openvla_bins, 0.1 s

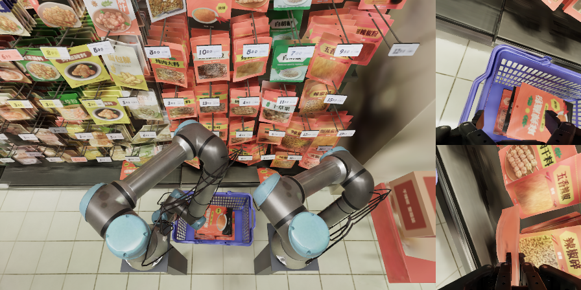R 340 257 1599, 8 -60 80, 28 -75 -59, 12. L -210 397 1523, 23 16 96, 94 -30 -18, 88. Camera 1857, -2 -50 -87

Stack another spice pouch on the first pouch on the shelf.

129 129 139 137 132 120 0 136 136 135 119 136 134 254
